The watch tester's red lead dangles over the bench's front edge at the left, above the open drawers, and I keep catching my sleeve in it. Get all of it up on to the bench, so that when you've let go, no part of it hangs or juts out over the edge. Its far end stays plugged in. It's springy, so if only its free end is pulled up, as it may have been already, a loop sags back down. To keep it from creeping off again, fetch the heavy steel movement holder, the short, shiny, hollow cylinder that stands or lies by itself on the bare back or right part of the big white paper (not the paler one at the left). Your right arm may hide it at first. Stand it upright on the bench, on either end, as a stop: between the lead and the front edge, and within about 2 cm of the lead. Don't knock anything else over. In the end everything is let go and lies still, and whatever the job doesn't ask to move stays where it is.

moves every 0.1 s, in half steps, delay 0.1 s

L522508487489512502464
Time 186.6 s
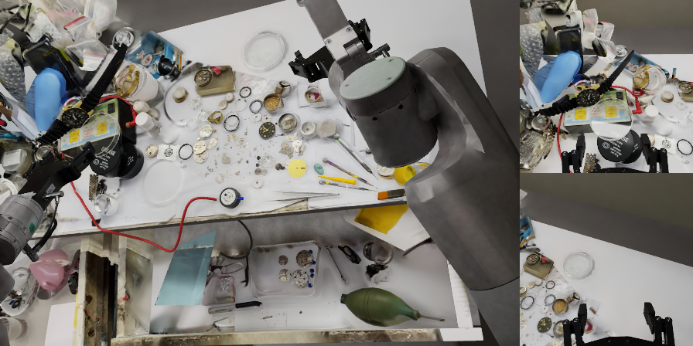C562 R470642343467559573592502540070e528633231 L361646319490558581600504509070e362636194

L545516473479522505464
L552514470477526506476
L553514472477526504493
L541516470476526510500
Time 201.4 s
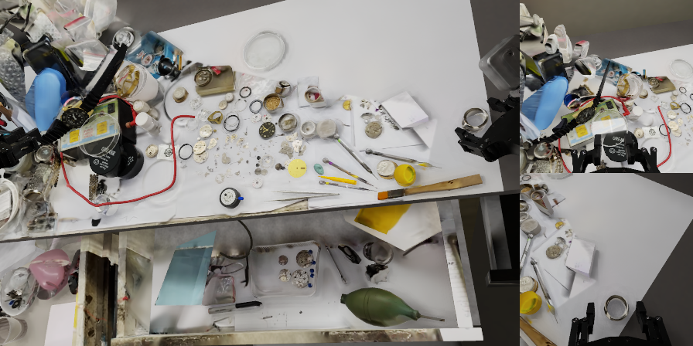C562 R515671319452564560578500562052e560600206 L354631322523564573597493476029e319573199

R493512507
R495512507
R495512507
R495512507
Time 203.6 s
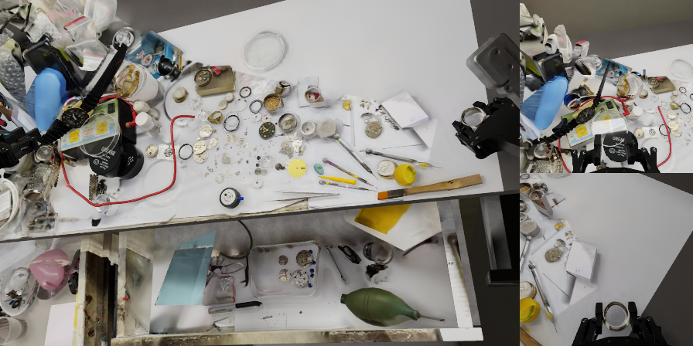C562 R512666321451564559577500564032e561601208 L354631322523564573597493476029e319573199

R423430487500490500490
R417460487500492500490
R422478491502494500490
R424490492502494502490
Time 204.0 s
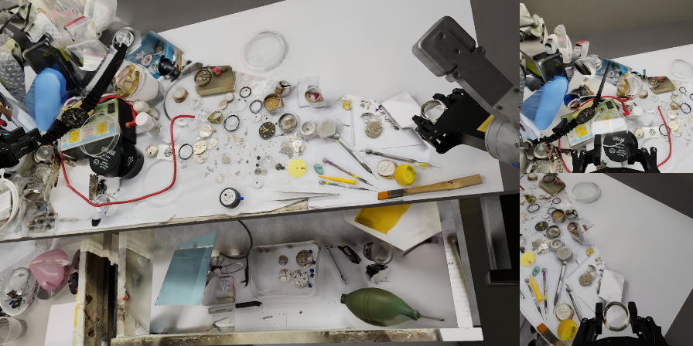C562 R495658318449565556573500568032e561601210 L354631322523564573597493476029e319573199

R452490496
R452490496502496502490
R440492494502496500490
R424488492502494500490
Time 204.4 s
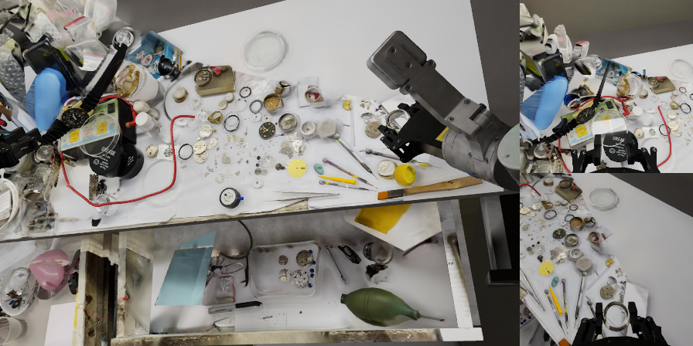C562 R485657316447565554572500570032e560604212 L354631322523564573597493476029e319573199

R450490496
R450488498502496502490
R438490496502496500490
R424486494502494502490
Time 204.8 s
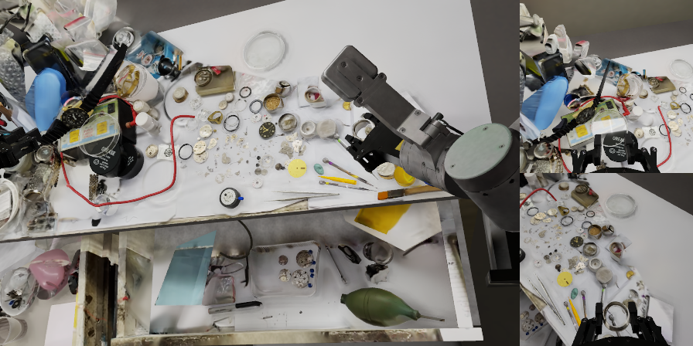C562 R474657314446566553570500572032e558609216 L354631322523564573597493476029e319573199

R450486498
R451486500504496503490
R438490496
R422488491502494502490
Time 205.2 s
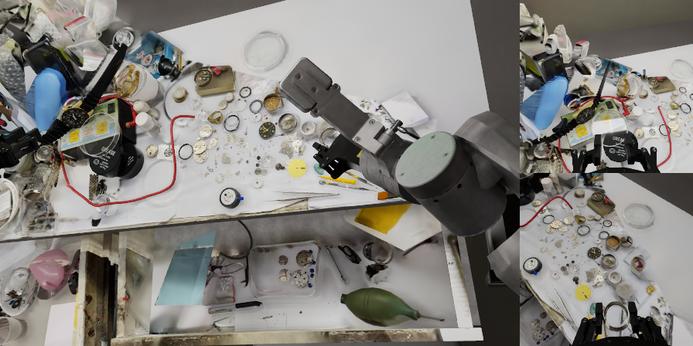C562 R463656313445565552568500573032e553615221 L354631322523564573597493476029e319573199

R448486498
R451488500
R438494496502496500490
R421492489499494504490
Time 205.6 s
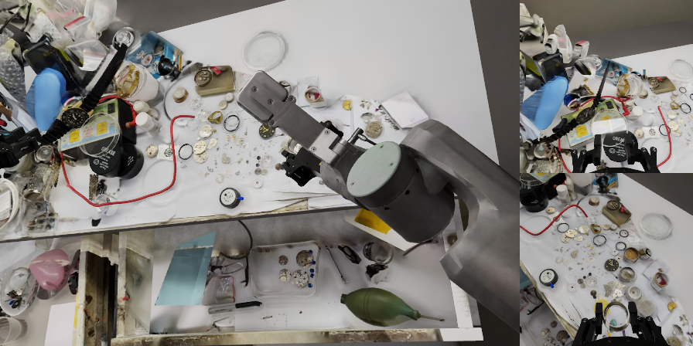C562 R451655311443565550565500576032e547621225 L354631322523564573597493476029e319573199

R452490498
R452494498502496502490
R440502496e464524533
R422500491500496502490
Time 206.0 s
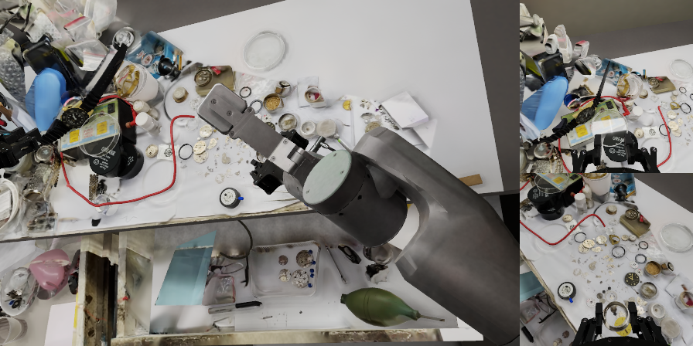C562 R440655310442565549564500577032e540627230 L354631322523564573597493476029e319573199

R450496496
R452496498502496502490
R440504496
R423504489500494502490
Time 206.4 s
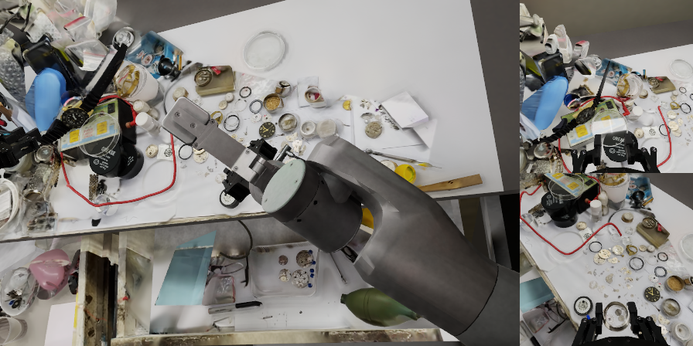C562 R427656308440565547561500579032e531631235 L354631322523564573597493476029e319573199

R448498494e470510525
R452498498
R440502496502496500490
R423504489500494502490
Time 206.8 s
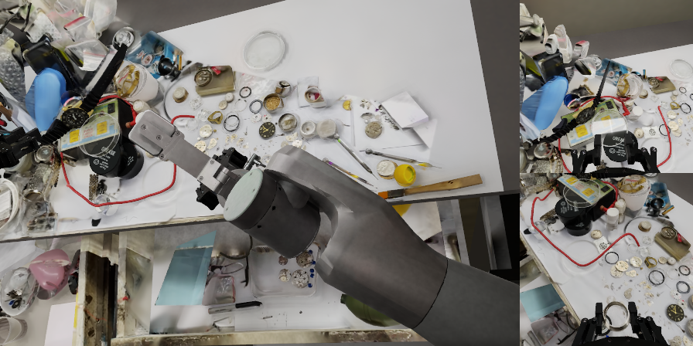C562 R417657306438565545559500581032e524634238 L354631322523564573597493476029e319573199

R452500496
R450498494500498500490
R440502494502496500490e457504527
R423502489500494502490e452502533
